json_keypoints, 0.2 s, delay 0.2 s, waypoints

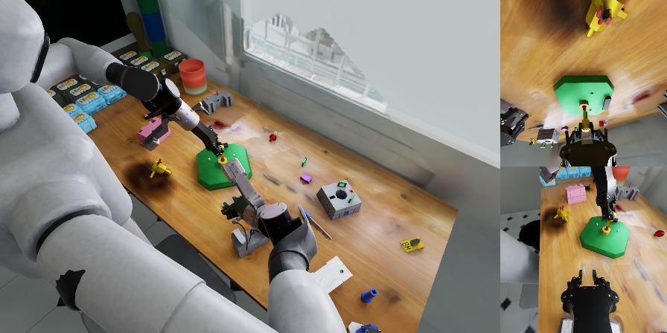R 301 -135 65, 13 75 -65, 98 -18 -1, 26. L 404 25 104, 41 -29 -87, 56 83 0, 20. Camera 49 -447 735, 45 43 -78, 69 -73 0
{"right": {"points": [285.1, -224.9, 142.6, 278.4, -130.8, 65.0, 323.3, -138.8, 64.7]}, "left": {"points": [354.6, 59.7, 208.1, 415.1, 41.8, 104.1, 392.7, 9.0, 104.3]}}

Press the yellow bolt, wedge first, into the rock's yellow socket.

{"right": {"points": [285.6, -224.8, 143.3, 278.6, -130.6, 65.7, 324.4, -138.9, 65.4]}, "left": {"points": [355.3, 58.2, 198.4, 409.8, 32.0, 94.3, 398.5, 15.4, 94.5]}}
